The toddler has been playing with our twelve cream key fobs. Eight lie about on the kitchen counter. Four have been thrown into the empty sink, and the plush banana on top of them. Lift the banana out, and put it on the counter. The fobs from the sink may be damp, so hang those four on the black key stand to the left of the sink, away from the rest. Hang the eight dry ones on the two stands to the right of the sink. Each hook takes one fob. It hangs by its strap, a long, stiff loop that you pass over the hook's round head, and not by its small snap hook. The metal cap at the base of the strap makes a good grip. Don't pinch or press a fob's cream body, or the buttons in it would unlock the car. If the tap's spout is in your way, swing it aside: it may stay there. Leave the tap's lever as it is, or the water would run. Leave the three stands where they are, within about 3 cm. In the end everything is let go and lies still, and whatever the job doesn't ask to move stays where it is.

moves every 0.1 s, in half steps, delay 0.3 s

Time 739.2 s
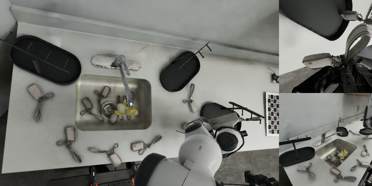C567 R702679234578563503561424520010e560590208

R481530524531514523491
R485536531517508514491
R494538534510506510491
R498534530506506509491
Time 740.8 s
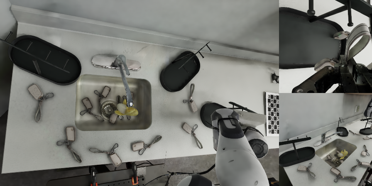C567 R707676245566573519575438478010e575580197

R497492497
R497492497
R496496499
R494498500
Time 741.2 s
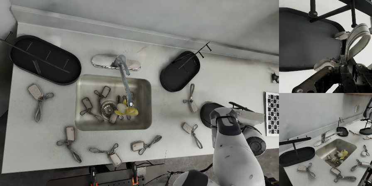C567 R708678245566573518575438478010e575582199

R494500500
R494500500
R496500499
R494500497
R494498497
R500502503
R504506507
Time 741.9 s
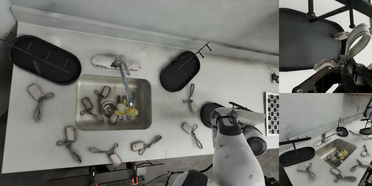C567 R708677245566573518575438478009e575581199

R508508511
R511510517
R512508516
R514508514
R514508512
R514510512
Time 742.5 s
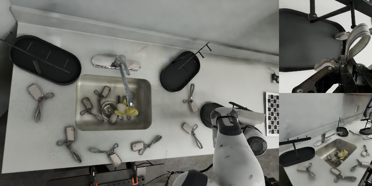C567 R708678246565573519576439477009e575581199

R514510509
R514510509
R514510509
R511508506
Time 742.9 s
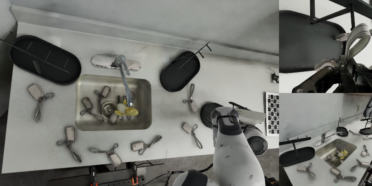C567 R708678246565574519576439477009e575582199

R511504503
R507500502
R507498504
R506498509
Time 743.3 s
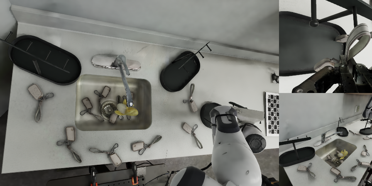C567 R709679248566573519575438478009e575583201

R504500513
R505504514
R504504510
R503504506
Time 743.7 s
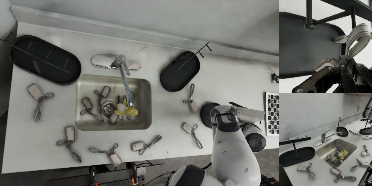C567 R710679248566573519575438477009e576585201

hold
hold
hold
hold
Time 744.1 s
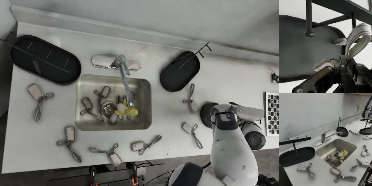C567 R711680250566573519575438477009e576586202

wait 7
R500500503
R504502507
R510506516
R514508523
R518510524
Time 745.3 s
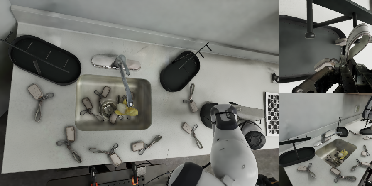C567 R711680250566573519575438477009e576586203

R519512523
R518512516497500497533
R517510509496500496533
R514508503496500496533
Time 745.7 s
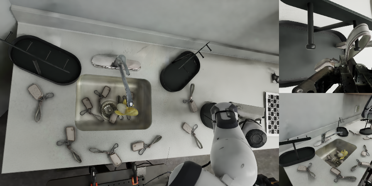C567 R712680253565574520576439477009e577587203

R513506502497500497523
R502498490497500497514
R489492480497500497505
R453478462
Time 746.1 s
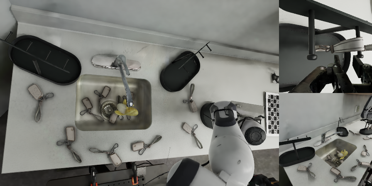C567 R712681254565573520576439478033e577589204

R416466448
R374462447496502507500
R344462451494504514500
R318474456488510531488
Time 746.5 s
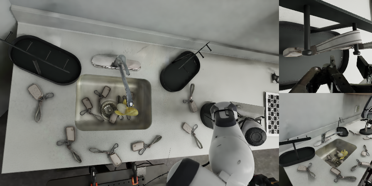C567 R712680252566573518575438478043e575588204

R304486455484516544488
R299496450478526555490
R302502447475534560500
R310508441472542566500
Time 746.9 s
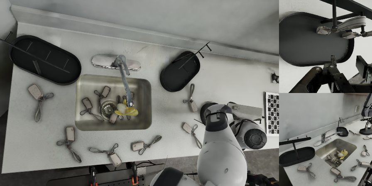C567 R694674248561579513579443479036e559581202

R317512440469548566500
R326520443468550567500
R327524450469552569500
R331534455472550569500
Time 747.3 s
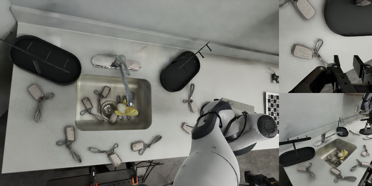C567 R663674242531595494590469470030e542577197

R334542457475548569500
R337556460480546569500
R335562464485544568500e545510518
R338572473492538564500e534518520
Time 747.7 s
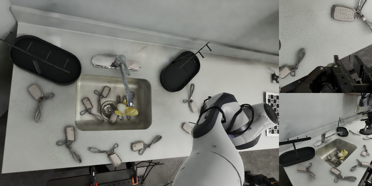C567 R637679233492596473586493449030e542577197

R343580476495534558500
R369588479496526545500
R393592481497520537500
R427578490500512523500e498544535
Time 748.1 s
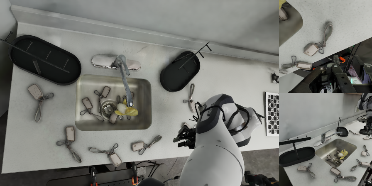C567 R613688225456584468572512431030e547579199

R451564498503508514500e490542532
R473540504506504509500
R483524508508500506500
R489514508510500504500
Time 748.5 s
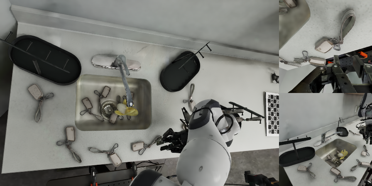C567 R599699221439573469562519424030e549583203

R488508511511500506500
R488508511511500506500
R488508511510500504500
R491508506508500503500
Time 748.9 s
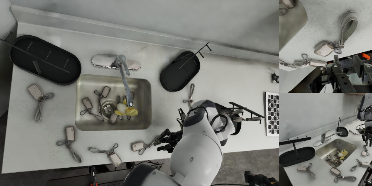C567 R597702220438572469561518423030e548586206

R493506501
R496504499
R499504499
hold
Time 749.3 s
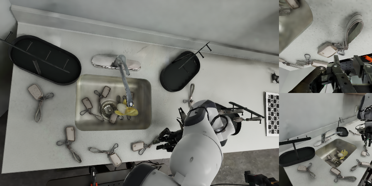C567 R596703222437572472560523423030e548586206

hold
hold
hold
hold
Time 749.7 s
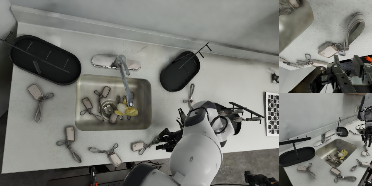C567 R596703222436572472560524424030e548586206

hold
hold
hold
hold
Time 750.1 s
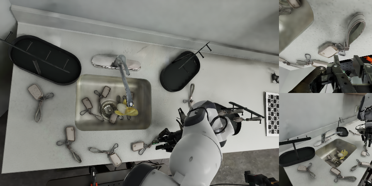C567 R596703222436572472560524424030e548586206

hold
hold
hold
hold
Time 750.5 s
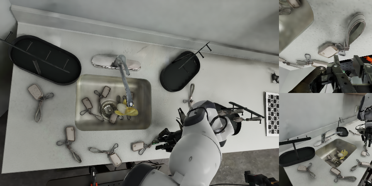C567 R596703222436572472560524424030e548586206

hold
hold
R496510499
R493518496
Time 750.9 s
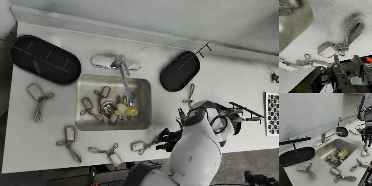C567 R596703222437572472560523424030e548586206

R489530494
R483540494
R483542494e488528520
R486538494e488530520
R490528496
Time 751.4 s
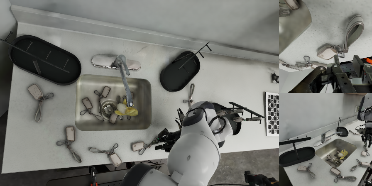C567 R595705221437573472560523423030e547587206

R494520497
R497512500
R497506503
R497504503
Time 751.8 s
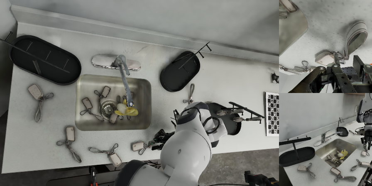C567 R594710220437573472560522423030e545590208

R497504503
R497504503
R497504503
hold
hold
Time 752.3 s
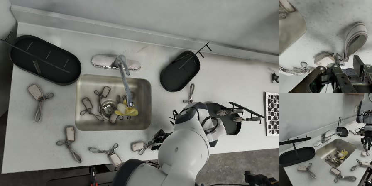C567 R593711220437573472560522423030e545591209

hold
hold
hold
hold
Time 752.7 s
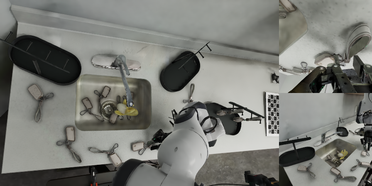C567 R593711220437573472561523424030e545591209

R500498503
R500498503
R499498504
R500498503500500500470
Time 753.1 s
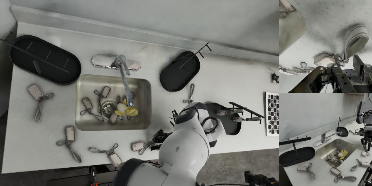C567 R593712220437572472560523424030e545591209

R500498503500500500470
R500498503500500500472
R499498501500500500483
R500498500500500500491
R500498500500500500491
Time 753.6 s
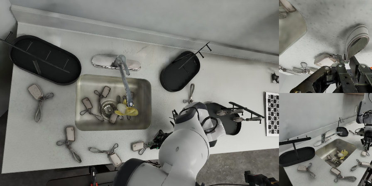C567 R593712220437572472560523424013e545591209

R500498500500500500491
hold
hold
hold
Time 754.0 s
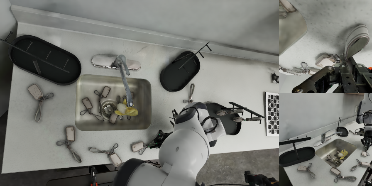C567 R593712221437572472561523424009e545591209

hold
hold
hold
hold
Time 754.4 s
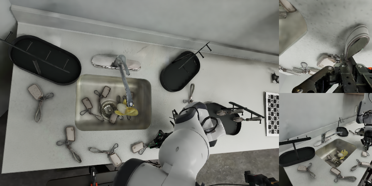C567 R593712221437572472561523424009e545591209

hold
R501482499
R501466499
R509426497
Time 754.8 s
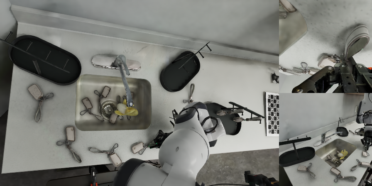C567 R593712221437573472561523424009e545591209

R510388493
R521350493499498499491
R531326498500498494491
R558332511504494487491
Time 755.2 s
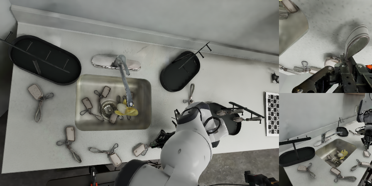C567 R595708221438574473561524424009e545589207

R580344523509490480491e494454456
R604376536510486473491e503478480
R621400545510482468491
R633428552509474463491
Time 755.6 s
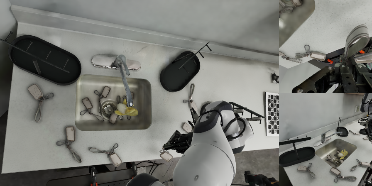C567 R604686222443578475564523427009e545580200

R649446556512470458491
R660462557512466455491
R667472555511464454491
R672484551509464452491
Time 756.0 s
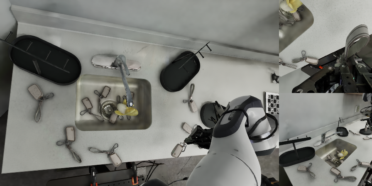C567 R623671230459589480572518433009e547577198

R673494550508462451491e535534533
R675508543507462452491e540536533
R675516537505462453491
R676526519505464456491
